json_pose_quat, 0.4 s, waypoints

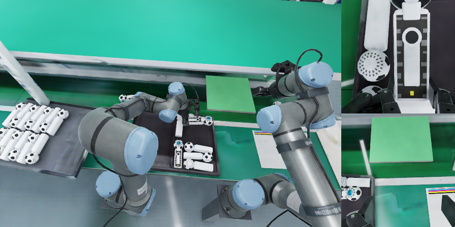R 382 -363 418, 48 1 -88, -1 -100 -1, 87. L 416 -44 104, 2 -28 -96, -100 -1 -2, 43. Camera -181 36 1039, 57 2 -82, 7 -100 2
{"right": {"position": [0.382, -0.363, 0.418], "rotation": [0.005, -0.968, 0.006, -0.250], "gripper": 0.087}, "left": {"position": [0.416, -0.044, 0.104], "rotation": [0.094, 0.702, -0.698, 0.106], "gripper": 0.043}}

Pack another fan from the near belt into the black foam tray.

{"left": {"position": [0.416, -0.044, 0.081], "rotation": [0.083, 0.704, -0.700, 0.086], "gripper": 0.002}}
